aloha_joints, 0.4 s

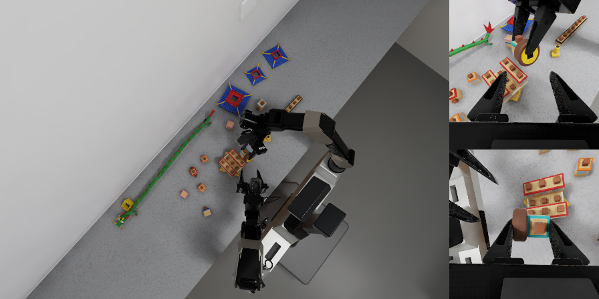R joints 27 120 -104 49 34 -37, 343 -52 164, -9 67 -74, 93 -21 -31, 51. L joints -56 99 -37 -42 8 4, 278 3 179, 63 -66 -40, -74 -66 -9, 66. Camera 294 142 1303, 11 -12 -99, -75 -67 0
[-0.977, 1.728, -0.649, -0.740, 0.142, 0.077, 0.66, 0.470, 2.103, -1.819, 0.860, 0.588, -0.653, 0.51]

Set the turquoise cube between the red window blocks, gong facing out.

[-0.849, 1.580, -0.686, -0.381, 0.076, 0.041, 0.66, 0.655, 2.177, -1.944, 0.873, 0.325, -0.800, 0.10]
